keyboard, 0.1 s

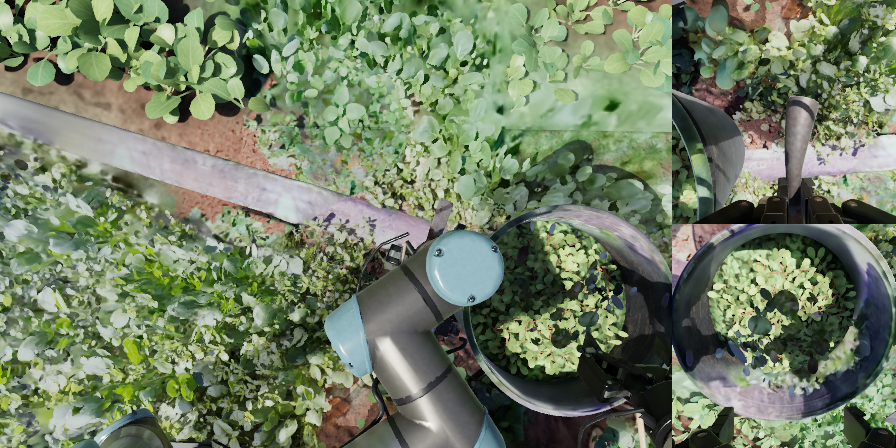R 361 699 -93, 2 87 49, -100 1 3, 88. L 113 814 3, 0 100 0, -93 0 38, 13. Camera 1225, -3 100 9, 100 3 0

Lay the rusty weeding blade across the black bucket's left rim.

L> r1 s1 x12
